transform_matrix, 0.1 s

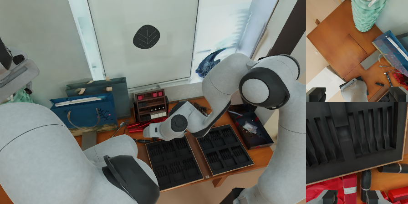R 286 122 52, 33 25 -91, -18 96 20, 33. L 102 562 507, 0 0 -100, 91 -41 0, 78. Camera -259 118 965, 65 5 -76, 8 -100 0
right matrix: -0.929 -0.177 0.325 0.286 -0.094 0.963 0.253 0.122 -0.358 0.205 -0.911 0.052; gripper: 0.033
left matrix: 0.410 0.912 -0.001 0.102 0.912 -0.410 0.000 0.562 -0.001 0.000 -1.000 0.507; gripper: 0.078

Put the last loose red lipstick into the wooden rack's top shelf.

right matrix: -0.927 -0.160 0.339 0.290 -0.075 0.965 0.251 0.122 -0.368 0.207 -0.907 0.052; gripper: 0.035
left matrix: 0.411 0.912 -0.002 0.102 0.912 -0.411 -0.001 0.562 -0.002 -0.001 -1.000 0.507
